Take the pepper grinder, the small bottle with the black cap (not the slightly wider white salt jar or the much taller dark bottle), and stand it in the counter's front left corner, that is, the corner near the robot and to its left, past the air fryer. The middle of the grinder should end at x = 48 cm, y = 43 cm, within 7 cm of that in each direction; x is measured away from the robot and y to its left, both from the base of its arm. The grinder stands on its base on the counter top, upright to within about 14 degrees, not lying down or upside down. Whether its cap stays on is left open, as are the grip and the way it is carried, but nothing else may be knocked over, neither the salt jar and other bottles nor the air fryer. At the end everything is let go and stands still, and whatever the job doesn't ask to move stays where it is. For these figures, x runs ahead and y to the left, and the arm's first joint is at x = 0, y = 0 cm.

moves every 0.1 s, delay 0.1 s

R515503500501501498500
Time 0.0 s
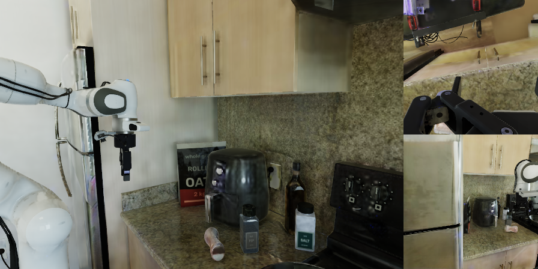C508 R428572472497600492463507593089e361500380

R531505500502502496500
R556510500503504492500
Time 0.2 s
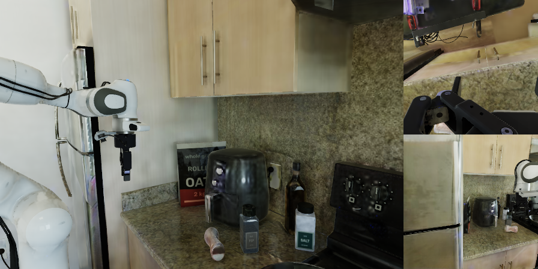C508 R430573473498600493464506593089e361499381

R574513498503505490500
R584516498503505490500
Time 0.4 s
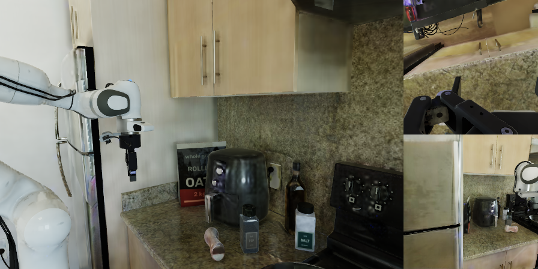C508 R440574473503600495467506594089e362498384

R587517498503505490500
R588517499504505489500
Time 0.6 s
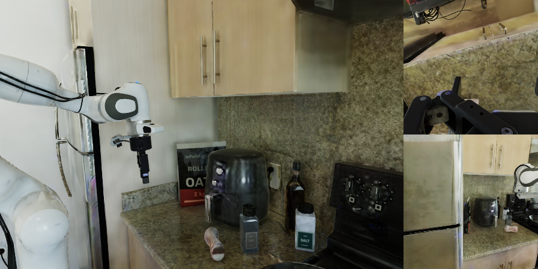C508 R453576473509600497471506596089e365496388

R587516499504504489500
R587515500503504489500
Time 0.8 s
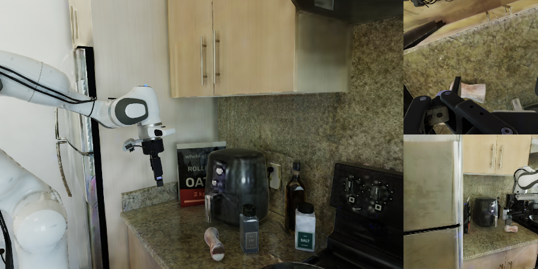C508 R465579472515599499475505597089e369494392

R587514500503504489500
R589513502503504489500
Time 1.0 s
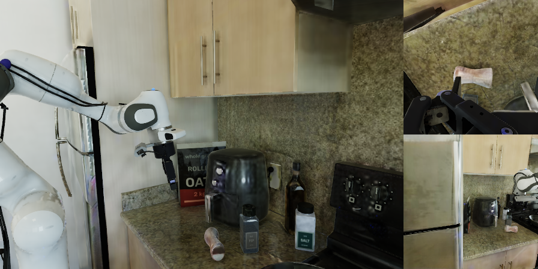C508 R478582472521598501478504597089e374492397

R590513503503505489500
R591513503503505489500
